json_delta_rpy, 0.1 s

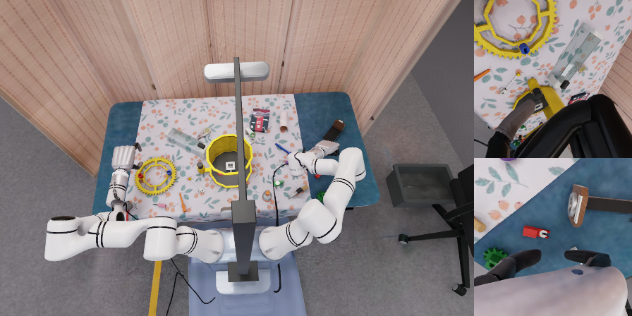R 402 -422 112, -3 -9 -100, 79 -61 3, 29, tips -8 97 121, -22 120 148, -26 82 95, -39 82 75, -57 86 66. L 389 405 250, 40 -50 -77, 89 2 45, 43, tips 17 90 121, 37 133 141, 39 81 90, 54 82 79, 65 87 60. Camera -183 14 1245, 48 -2 -88, -6 -100 -2

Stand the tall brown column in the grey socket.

{"right": {"position": {"x": 1.8, "y": 0.7, "z": -1.4}, "rotation": {"roll": -0.5, "pitch": 0.7, "yaw": -1.0}, "grip": 0.26}, "left": {"position": {"x": -1.3, "y": 5.4, "z": 2.4}, "rotation": {"roll": 0.3, "pitch": -0.8, "yaw": 1.1}, "grip": 0.49, "index": {"index_x": -0.1, "index_y": 0.9, "index_z": 0.1}}}
